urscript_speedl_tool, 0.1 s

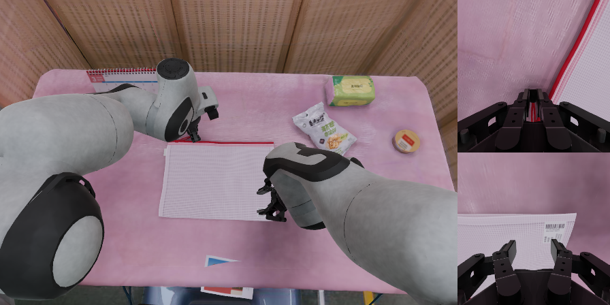R 102 826 174, -50 87 1, -1 0 -100, 48. L -111 823 393, 2 100 0, 37 0 -93, 10. Camera 850, 0 93 37, 100 0 0

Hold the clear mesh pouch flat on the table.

speedl(in_tool([0.005, -0.003, -0.003, 0.03, 0.00, 0.04]), a=5) # right
rq_move(1) # right
speedl(in_tool([0.004, 0.001, -0.003, 0.00, 0.00, 0.00]), a=5) # left
rq_move(178) # left
